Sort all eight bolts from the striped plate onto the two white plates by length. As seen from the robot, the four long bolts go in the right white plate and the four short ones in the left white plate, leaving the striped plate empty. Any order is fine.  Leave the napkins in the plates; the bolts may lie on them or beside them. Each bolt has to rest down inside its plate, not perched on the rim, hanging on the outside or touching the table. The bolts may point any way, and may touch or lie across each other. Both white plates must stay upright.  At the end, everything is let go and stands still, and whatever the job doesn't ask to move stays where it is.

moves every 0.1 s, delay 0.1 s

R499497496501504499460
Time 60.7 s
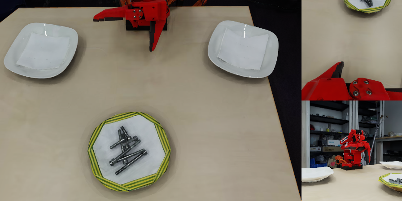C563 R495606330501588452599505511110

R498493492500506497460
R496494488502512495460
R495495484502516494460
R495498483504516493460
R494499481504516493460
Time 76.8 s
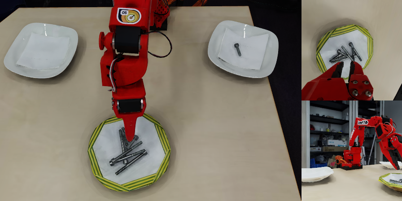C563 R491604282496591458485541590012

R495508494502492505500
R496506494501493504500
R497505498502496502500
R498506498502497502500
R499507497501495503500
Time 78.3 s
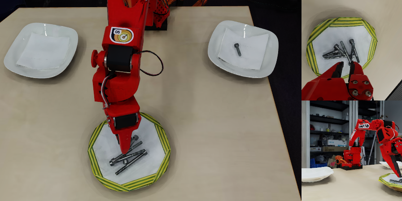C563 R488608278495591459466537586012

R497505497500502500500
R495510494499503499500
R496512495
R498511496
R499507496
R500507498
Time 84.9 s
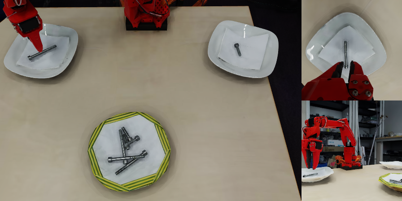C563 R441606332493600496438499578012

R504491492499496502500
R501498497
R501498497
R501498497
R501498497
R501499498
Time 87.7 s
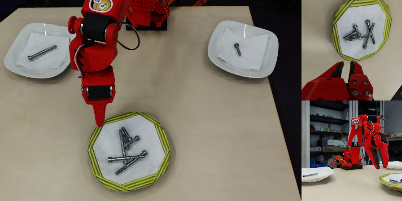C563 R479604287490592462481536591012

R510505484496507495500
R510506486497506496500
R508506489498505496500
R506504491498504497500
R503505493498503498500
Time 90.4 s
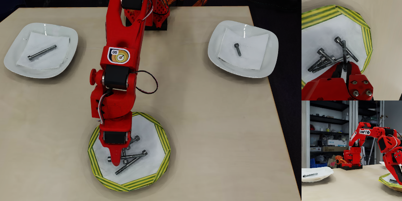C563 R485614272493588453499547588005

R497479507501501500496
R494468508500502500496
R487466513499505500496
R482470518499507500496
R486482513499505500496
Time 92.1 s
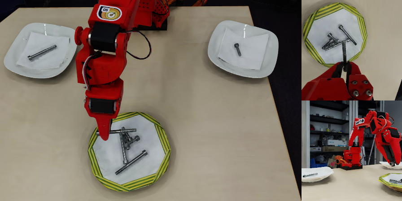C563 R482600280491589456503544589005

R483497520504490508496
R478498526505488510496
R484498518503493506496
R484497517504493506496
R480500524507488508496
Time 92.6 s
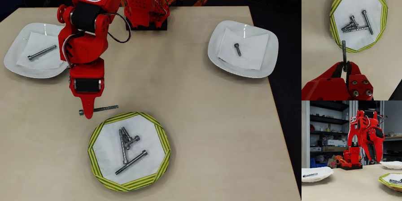C563 R474599289487591462483536592005

R482500521505493506496
R483500521505494505496
R480500525507490506496
R480500523506492505496
R480500523506493505496
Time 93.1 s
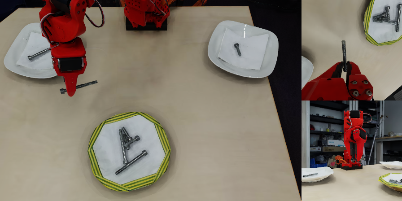C563 R464600301482593469463523590005

R479501527508491504496
R479501527508492503496
R479501526507492503496
R477502527507491503496
R477503528508492502496
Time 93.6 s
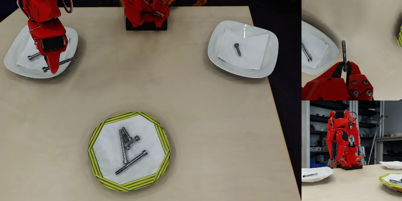C563 R454601314480596479447507585005

R479510526507492501496
R480517524507491501496
R480520523506491500496
R487524517505492500496
R491528510503494500496
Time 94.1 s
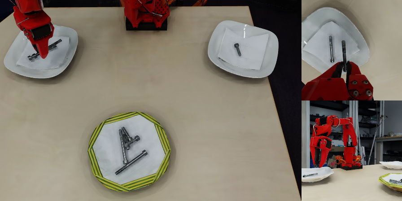C563 R444607326481597488433496574005

R497522504502496500496
R501515503
R500506501501499500514
R501503501501499499507
R501502500500499500505
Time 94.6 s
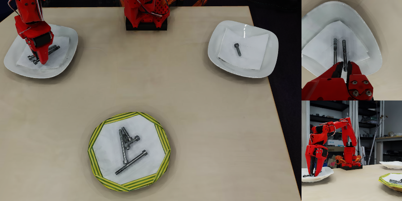C563 R442614328480597488430494571010

hold
hold
hold
R503491500
R504481500
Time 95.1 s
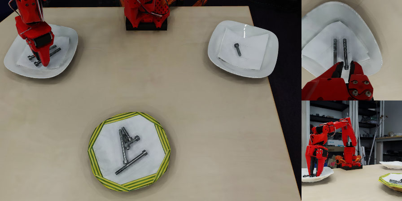C563 R442614328481597489430494571012

R511470492500494500500
R516464483500489501500
R509474485499492503500
R503490492499496502500
R501498497
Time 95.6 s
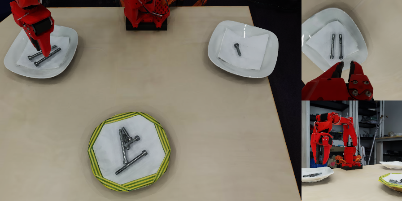C563 R447604326484598489425495566012

R501498497
R501498497
R501498497
R501498498
hold
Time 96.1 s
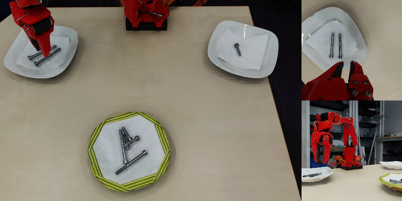C563 R447603326483598489425495566012

hold
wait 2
R509500491498501500500
R519501482496501500500
R525501476495501500500
R528502476495501499500
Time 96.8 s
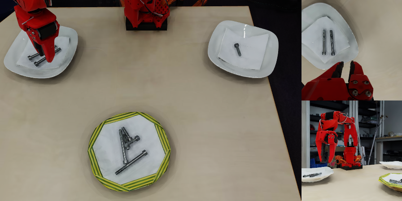C563 R451602320482597485425496566012

R528501475495500499500
R518501484497500499500
R519502485497500499500
R525502481496502498500
R531503477495500497500
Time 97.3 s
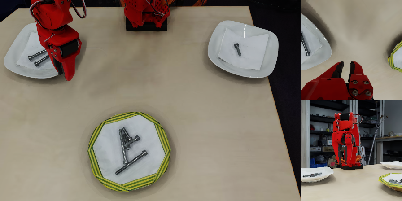C563 R462603310483596478426503567012

R520502486497500498500
R520502486497500497500
R524503481496502496500
R530503477495501496500
R520504486498500497500
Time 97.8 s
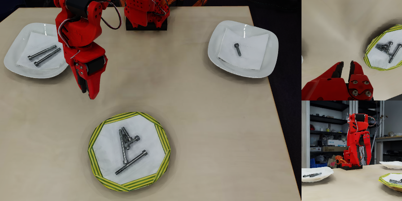C563 R474603300488595471428512568012

R519502484498501497500
R523501479496504495500
R529502476496503494500
R518502485498502496500
R516505485498503496500
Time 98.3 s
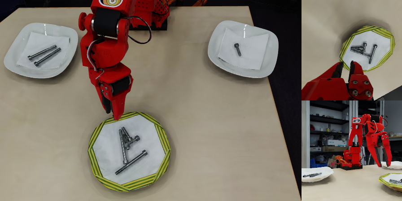C563 R485604291493594465431521570012

R517506481497505495500
R519507481498504495500
R515506485499503496500
R511506489499503497500
R508507492499503497500
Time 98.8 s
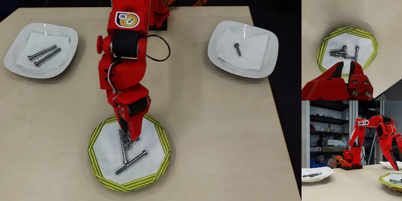C563 R493605282496592461438528573012

R504508493500503498500
R503508494500503498500
R503507495500503498500
R503507495
R502507495499502499500
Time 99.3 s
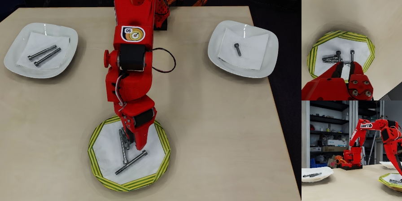C563 R495608279498592461441530575012

R502507496499503498500
R501504497
R501502499
hold
hold
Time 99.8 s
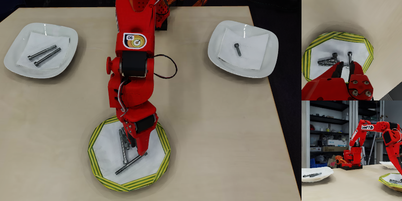C563 R495610278498592460443532576012

hold
R502506497
R504511494499499500500
R503513495
R501512496
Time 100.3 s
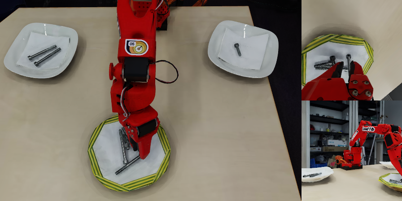C563 R496613276498591460443532576012

R500509497
R500506498
R500505500502500500488
R500504501502500500488
R500504502502500500495
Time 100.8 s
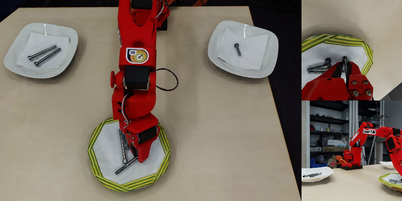C563 R496614274498591458443534575005

R500504502
R500504502
R500497503
R500491505
R497477505
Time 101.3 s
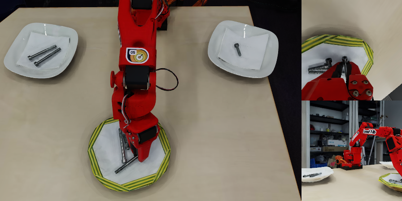C563 R496614275498591459443533575005

R493467506499502500496
R486464510497505500496
R481467514497507500496
R485480510498505500496
R491490502498503500496
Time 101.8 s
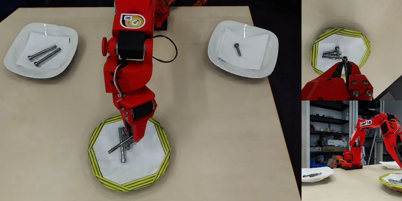C563 R494602280497592460446532578005

R496497500
R496497500
R496497500
R496498500
R497498500
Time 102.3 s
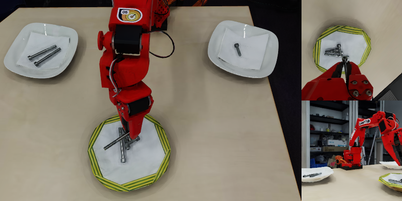C563 R493601281497592460446532578005

R498497500
hold
hold
hold
hold
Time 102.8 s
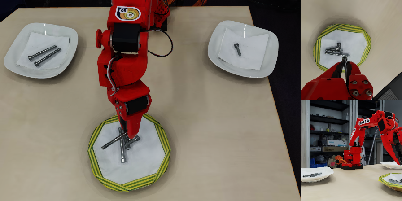C563 R492601281496591460447532578005

R492499510501499502496
R484497519502497504496
R478497524502497505496
R477498526502498505496
R476499528502498505496
R484498517501499503496
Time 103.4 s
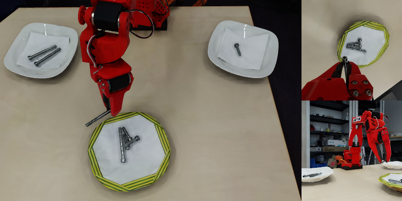C563 R484600292492593465442524578005

R484498516501500503496
R481501523503499504496
R476501529504501504496
R485499516501501503496
R485500517502502502496
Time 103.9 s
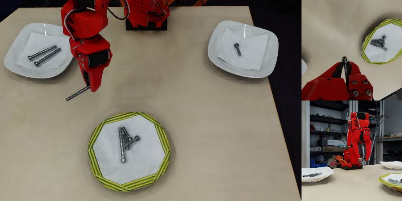C563 R474600303486594469440517578005

R481501523504501503496
R475501528505503503496
R485501518503502502496
R485502519503503501496
R481501524504502502496
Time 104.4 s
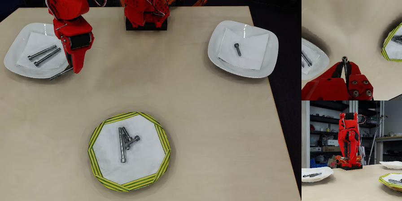C563 R465600313481595474442511581005

R476501529505505501496
R485502519503503500496
R485502519503504500496
R481502524504503500496
R476503529505505500496
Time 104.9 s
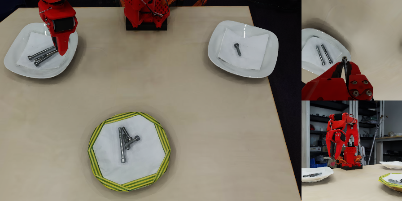C563 R456600324478596482446504584005

R485503518503503500496
R485507517503502500496
R482514521504501499496
R478517525504503499496
R484522518503501499496
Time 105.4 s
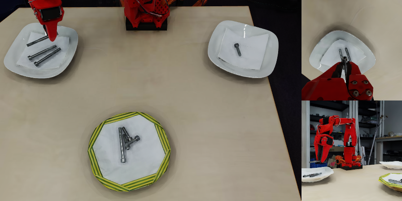C563 R448604336480597490449498586005

R490527512
R497522505
R501514502
R501507500501499499514
R501504501501499499508
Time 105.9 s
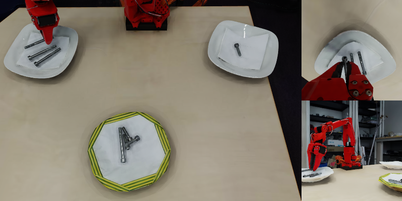C563 R443612339478597491450496587006

R501503501500499500505
R501502500
R501502500
R501502500
R503491499
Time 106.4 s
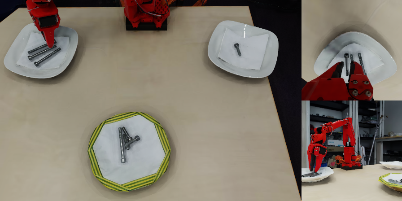C563 R443612340478597491450496586012

R504481499500499499500
R509470490500493500500
R513463481499488502500
R508475484499491503500
R502491492499496503500
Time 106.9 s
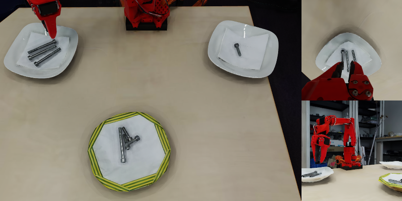C563 R448603338482598492444497583012

R500498497
R500499497
R501499497
R501498497
R500499498
hold
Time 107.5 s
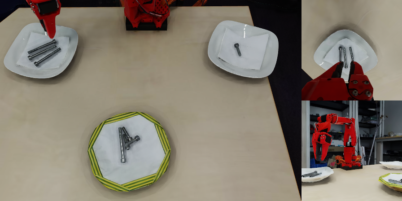C563 R448602337481598491442497582012

hold
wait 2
R509500491499499500500
R518501481498498498500
R524502475498496498500
R527504474498495497500
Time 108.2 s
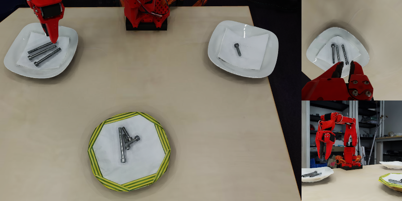C563 R452601331481597488440498580012

R528503474498495497500
R518502484499496498500
R518503484499496498500
R524504479499497497500
R529505475499495496500
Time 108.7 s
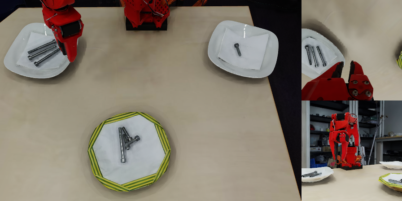C563 R462601320485597483436503576012

R519505484500496498500
R518505484500497498500
R523505479500499497500
R527505474500497497500
R518503484500497498500
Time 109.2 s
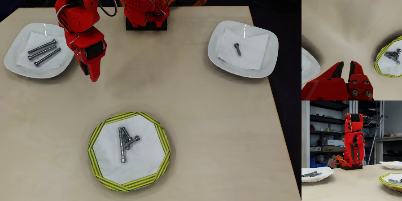C563 R474603309491598481433508573012

R518504484501498498500
R522504478500501497500
R527505475501499496500
R518504485502499498500
R516506485501500498500
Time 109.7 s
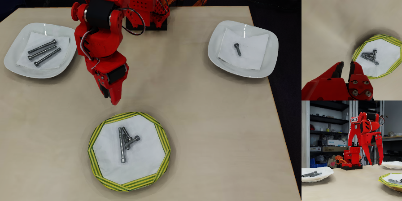C563 R484604298495598479432512572012

R518507483501503497500
R519507483502502497500
R515507487502501498500
R511506489
R506505495
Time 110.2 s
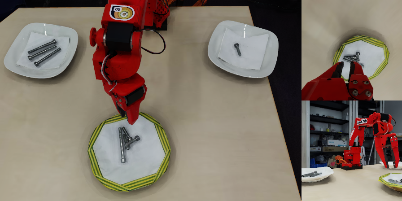C563 R491605290497598478434514574012

R504507497502502499500
R503508497502503499500
R504508496
R503508497501502499500
R503508497
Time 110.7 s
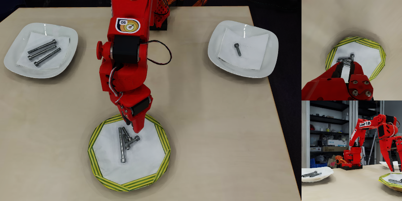C563 R493608287498598479436515575012

R503508497
R503507497501501499500
R501505498
R500503500
hold
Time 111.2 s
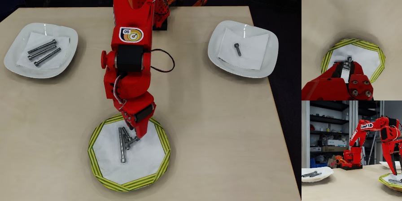C563 R495610286498598480437515576012

hold
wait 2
R501507499
R503512498
R502515498
R501512499
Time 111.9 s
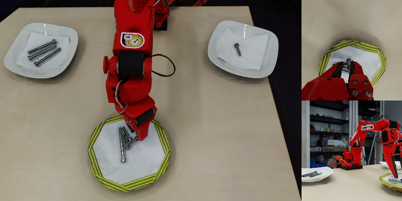C563 R495612285499598479437515576012

R500509499
R500506499
R500505500501500500488
R500503500501500500488
R500503501501500500492
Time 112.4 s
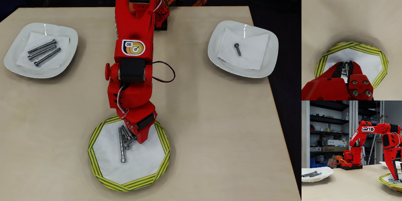C563 R495615284499598479437515576009

R500504502501500500492
R500503502501500500492
R500496501
R500490502
R503478505500498500492
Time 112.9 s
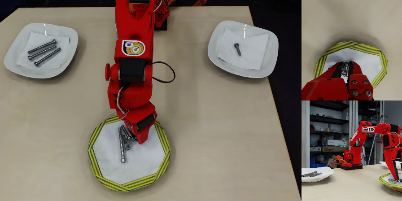C563 R495615284499598480437515576009

R507468506499497500492
R514466510499494500492
R519469514498492500492
R513481509498495500492
R504493504
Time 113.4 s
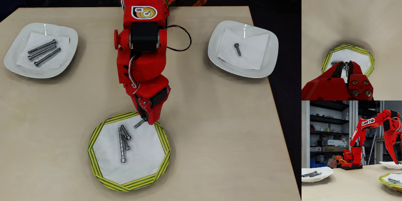C563 R501602289500598479432515571009

hold
hold
hold
hold
hold
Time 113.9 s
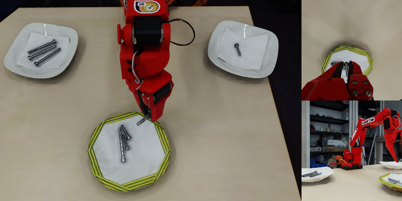C563 R501601289500598479431515571009

hold
hold
hold
R509499508500499499492
R518498516
R527496520499498498492
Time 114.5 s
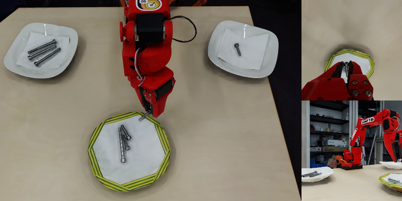C563 R503601292501598481431514571009

R529496522498497497492
R529497523498496497492
R518497513498497498492
R519498513499496498492
R524499519499495498492
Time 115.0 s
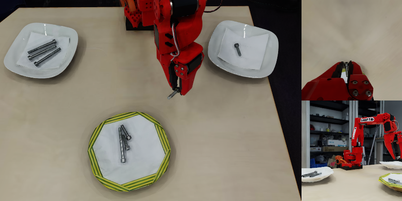C563 R515600302505598481429517568009

R529499523499493497492
R518499513499496498492
R519499514499495498492
R524499520500494498492
R530499524500491497492
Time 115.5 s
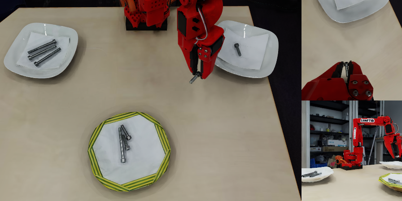C563 R526600311509598482424518563009

R519499514499494498492
R518499515500494498492
R524499520501493498492
R530499525501491497492
R518500515500494498492
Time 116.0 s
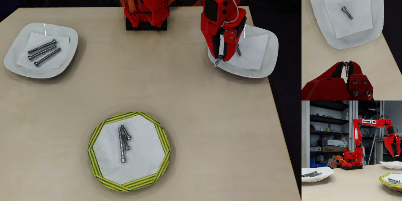C563 R537600321514598485418520554009

R518501515500494498492
R524501519501494497492
R530502525501492498492
R519502515501495499492
R518508513500496498492
